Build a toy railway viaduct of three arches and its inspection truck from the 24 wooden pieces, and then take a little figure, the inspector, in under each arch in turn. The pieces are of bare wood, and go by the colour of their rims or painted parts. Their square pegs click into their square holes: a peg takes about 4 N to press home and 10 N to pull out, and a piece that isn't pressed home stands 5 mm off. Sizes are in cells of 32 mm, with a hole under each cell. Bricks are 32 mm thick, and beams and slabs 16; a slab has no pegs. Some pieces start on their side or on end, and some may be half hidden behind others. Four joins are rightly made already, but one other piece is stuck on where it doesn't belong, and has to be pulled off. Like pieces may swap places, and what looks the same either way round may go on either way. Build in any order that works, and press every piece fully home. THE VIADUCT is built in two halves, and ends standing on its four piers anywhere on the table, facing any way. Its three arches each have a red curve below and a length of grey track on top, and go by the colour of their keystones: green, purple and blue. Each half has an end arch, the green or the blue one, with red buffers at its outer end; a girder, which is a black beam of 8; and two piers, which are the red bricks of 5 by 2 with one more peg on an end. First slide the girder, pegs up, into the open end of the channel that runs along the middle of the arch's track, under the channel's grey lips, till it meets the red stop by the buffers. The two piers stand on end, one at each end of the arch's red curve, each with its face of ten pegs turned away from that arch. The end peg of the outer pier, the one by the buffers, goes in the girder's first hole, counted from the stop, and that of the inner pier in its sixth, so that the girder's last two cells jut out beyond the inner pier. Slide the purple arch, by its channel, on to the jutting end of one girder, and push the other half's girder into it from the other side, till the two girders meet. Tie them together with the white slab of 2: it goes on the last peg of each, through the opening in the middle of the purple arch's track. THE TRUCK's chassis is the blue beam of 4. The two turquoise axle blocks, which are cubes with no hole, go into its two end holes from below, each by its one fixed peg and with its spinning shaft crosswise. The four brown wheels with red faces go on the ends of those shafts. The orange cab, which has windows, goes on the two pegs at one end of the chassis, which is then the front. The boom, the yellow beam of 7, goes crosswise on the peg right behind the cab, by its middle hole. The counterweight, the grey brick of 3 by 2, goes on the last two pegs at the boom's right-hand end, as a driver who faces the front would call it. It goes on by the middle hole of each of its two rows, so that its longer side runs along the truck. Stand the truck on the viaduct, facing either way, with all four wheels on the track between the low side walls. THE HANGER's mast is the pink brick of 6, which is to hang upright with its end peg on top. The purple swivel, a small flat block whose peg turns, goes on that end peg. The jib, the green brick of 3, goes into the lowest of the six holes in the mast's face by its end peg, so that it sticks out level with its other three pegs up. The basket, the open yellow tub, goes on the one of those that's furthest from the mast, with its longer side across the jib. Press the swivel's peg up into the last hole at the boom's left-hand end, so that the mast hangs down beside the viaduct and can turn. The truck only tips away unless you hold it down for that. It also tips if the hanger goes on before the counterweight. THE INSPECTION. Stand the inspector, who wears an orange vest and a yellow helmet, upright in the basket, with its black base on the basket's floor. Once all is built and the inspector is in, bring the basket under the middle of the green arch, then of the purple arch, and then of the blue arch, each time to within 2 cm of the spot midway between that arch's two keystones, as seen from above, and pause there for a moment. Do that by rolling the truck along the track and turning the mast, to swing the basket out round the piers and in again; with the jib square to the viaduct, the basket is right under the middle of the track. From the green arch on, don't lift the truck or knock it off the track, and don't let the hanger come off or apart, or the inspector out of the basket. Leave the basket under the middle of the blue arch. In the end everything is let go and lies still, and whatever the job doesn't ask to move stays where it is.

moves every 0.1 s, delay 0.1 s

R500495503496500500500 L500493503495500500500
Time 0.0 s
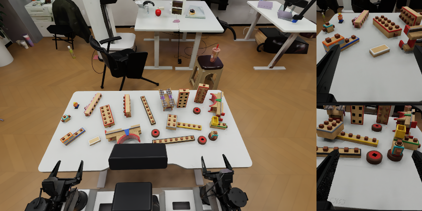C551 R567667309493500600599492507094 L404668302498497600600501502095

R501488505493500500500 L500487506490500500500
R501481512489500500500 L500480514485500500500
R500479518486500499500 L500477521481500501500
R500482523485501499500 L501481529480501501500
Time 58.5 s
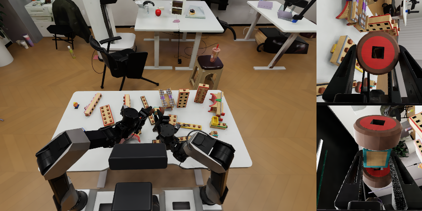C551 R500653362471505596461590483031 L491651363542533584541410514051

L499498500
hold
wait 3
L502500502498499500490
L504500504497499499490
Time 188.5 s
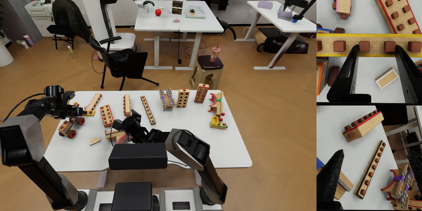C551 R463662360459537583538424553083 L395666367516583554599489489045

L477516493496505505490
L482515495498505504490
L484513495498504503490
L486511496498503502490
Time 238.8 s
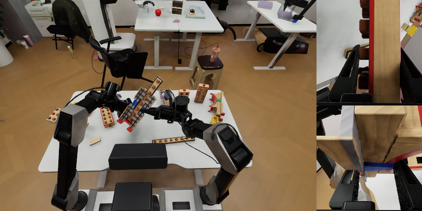C551 R483633351403505525523564574038 L472668371569569519559430541043

R497501508504499501490 L503493497
R499500506 L503494498
R500498503 L503495498
R500497503 L503495499
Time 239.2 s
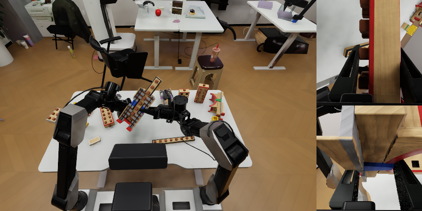C551 R482635353403504524521562576038 L472667370569569519559430541043

R500497502 L502495499
R500497502 L502495499
R500498502 L502497499
R500499502 L502498499
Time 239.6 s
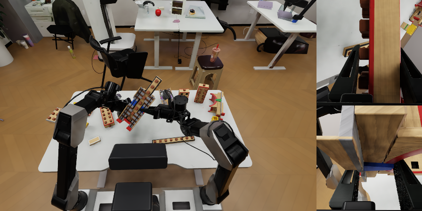C551 R482634353403503524521561576038 L472666370570569519559430540043

hold
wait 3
L500499499
L500497498
L500496497
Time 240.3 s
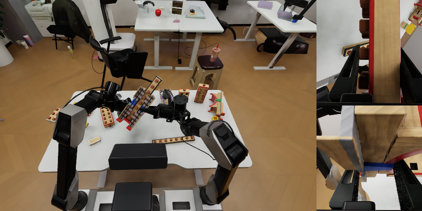C551 R482634354403503524521561577038 L473666370570569519558429540043

L501495497
L501496496
L500496497
L499498498
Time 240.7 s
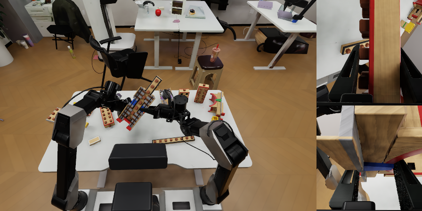C551 R482634354403503524521561577038 L473664369570568519558429540043

hold
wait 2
L499499498498499501490
L498498497
L499497498
